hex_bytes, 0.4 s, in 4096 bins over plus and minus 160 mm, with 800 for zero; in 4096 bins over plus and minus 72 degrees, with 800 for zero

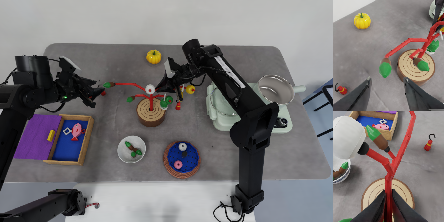R -6 567 390, -78 60 -16, -19 1 98, 8. L -211 494 345, 52 62 59, 75 -1 -66, 36. Camera 770, 4 89 46, 100 -4 0

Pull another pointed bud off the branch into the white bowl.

7EA7FD80F800800800FFF8008008008008008009C0
